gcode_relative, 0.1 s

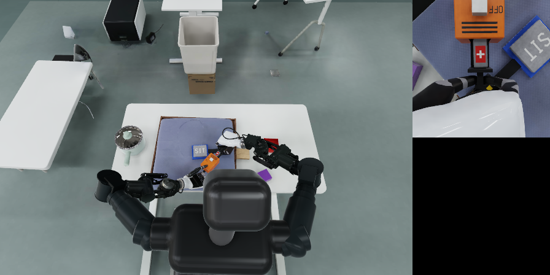R 447 -11 158, -22 18 -96, 61 79 1, 7, tips 9 160 160, 7 185 169, -6 152 121, -27 157 118, -48 161 114. L 351 62 161, 76 -61 21, 16 -14 -98, 41, tips 37 121 189, 41 177 195, 43 128 145, 61 132 143, 79 133 137. Camera -109 29 1241, 50 3 -86, 4 -100 -1

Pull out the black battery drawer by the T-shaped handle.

T1 G91 G1 X4.0 Y-3.4 Z0.0 A0.0 B0.0 C0.0 S0.0
T2 G91 G1 X0.0 Y0.0 Z0.0 A0.0 B0.0 C0.0 S0.0
